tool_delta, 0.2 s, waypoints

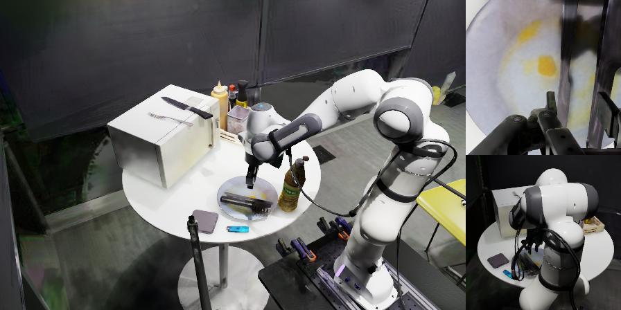R 78 920 969, -5 100 -2, -27 -3 -96, 40. Camera 1031, 0 63 78, 100 0 0

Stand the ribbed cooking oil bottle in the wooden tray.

R539495423489487492530
